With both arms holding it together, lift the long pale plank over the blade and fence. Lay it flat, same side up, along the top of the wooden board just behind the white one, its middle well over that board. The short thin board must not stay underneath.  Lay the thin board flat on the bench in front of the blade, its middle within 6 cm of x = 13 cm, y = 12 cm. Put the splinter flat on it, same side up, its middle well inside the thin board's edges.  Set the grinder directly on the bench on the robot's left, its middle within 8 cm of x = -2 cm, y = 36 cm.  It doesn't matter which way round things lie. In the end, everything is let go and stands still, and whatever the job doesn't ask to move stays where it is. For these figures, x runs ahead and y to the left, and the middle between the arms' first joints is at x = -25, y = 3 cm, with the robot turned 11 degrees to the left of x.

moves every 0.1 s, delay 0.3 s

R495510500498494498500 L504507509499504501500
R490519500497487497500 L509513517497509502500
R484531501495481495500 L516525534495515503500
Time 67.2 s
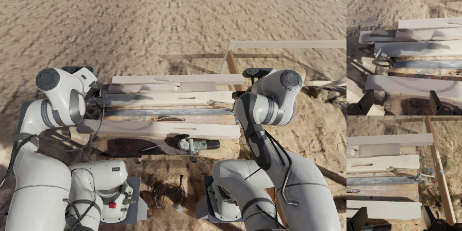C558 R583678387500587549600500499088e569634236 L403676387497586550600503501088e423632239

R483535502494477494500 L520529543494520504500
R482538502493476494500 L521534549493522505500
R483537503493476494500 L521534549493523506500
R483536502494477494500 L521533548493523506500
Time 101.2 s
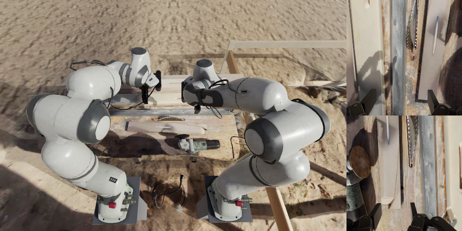C558 R539726404500600499505501600050e572606303 L463726417500600499503499400083e425608316

R563479506500499499513 L547505466
R562479506500499499507 L547505465
R562480506500500499513 L547505465500499499500
R563480507500500500507 L546505466
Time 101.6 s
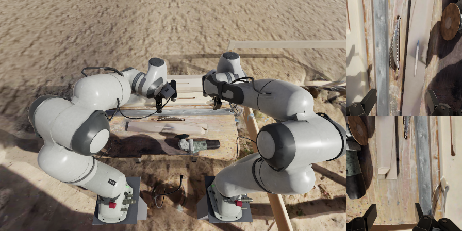C558 R566717406500600500505500600065e578606296 L483728402499600500504500400083e428607311

R560481506499500500512 L546505466
R557481506499500499506 L547506466500499500500
R542487505499500499508 L548507466500498500495
R529491504 L547508468500499500495
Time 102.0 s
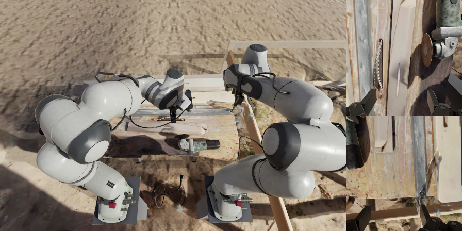C558 R592709408500600500505500600079e580607294 L502729387500600500504500400083e431607309

R512497501 L544517470
R504499500 L542525470
L534535475
L527537480
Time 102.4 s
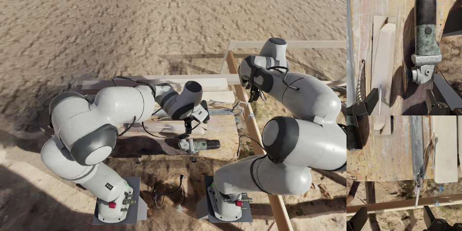C558 R605705409500600499505501600088e581607296 L521733371500600500505500400078e437609312

L516530489
L510521494
L504507499
L502502500
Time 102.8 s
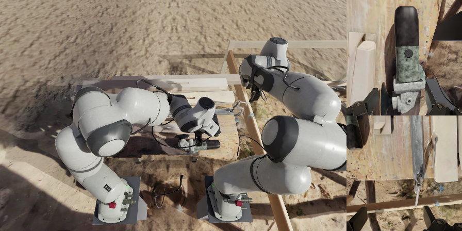C558 R605705409500600499505501600088e581607296 L532748362500600500505500400078e444613319

hold
hold
hold
L502511501500499500500
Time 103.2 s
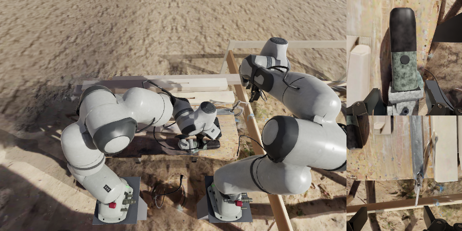C558 R605705409500600499505501600088e581607296 L533750361500600500505500400078e448615322

L505521501
L506536501
L506542502
L503535502
L502525501
L501513501
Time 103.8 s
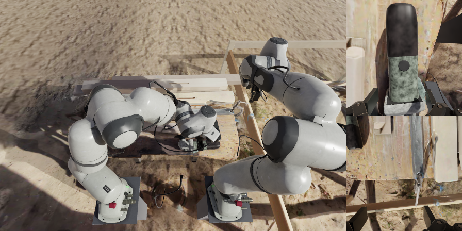C558 R605705409500600499505501600088e581607296 L534762361500600500506500400078e452619327

L501510500
L501508501
L501506501
L501502501500499500460
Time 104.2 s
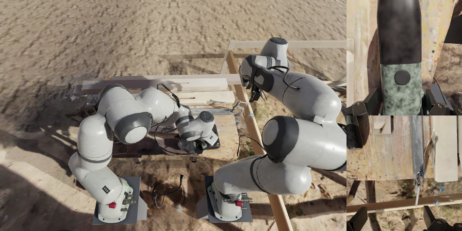C558 R605705409500600499505501600088e581607296 L535770361500600500506500400078e457623331

L501500500500499500460
L501499500500500500460
L500499500500500500460
L500499501500500500460
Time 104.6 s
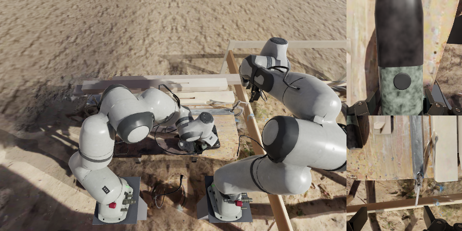C558 R605705409500600499505501600088e581607296 L535772361500600500507500400064e458624332

L500498501500500500460
L500498501500500500460
L500498501
L500498501
